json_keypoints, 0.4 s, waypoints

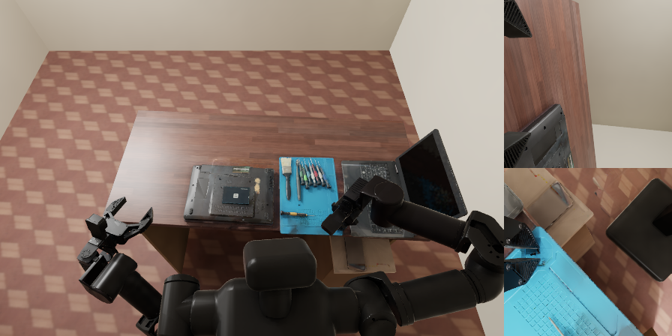R 320 -263 19, 0 0 -100, 72 69 0, 11. L 378 438 122, 90 -36 -25, -38 -93 -1, 103. Camera -91 44 1098, 52 0 -85, -1 -100 -1
{"right": {"points": [320.3, -263.0, 138.9, 309.1, -273.4, 18.9, 331.5, -251.8, 18.9]}, "left": {"points": [269.9, 481.7, 151.8, 354.4, 381.3, 120.9, 400.7, 495.2, 122.3]}}

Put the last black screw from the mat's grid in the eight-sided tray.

{"right": {"points": [335.6, -241.3, 164.3, 324.2, -251.6, 44.3, 346.8, -229.3, 44.4]}}
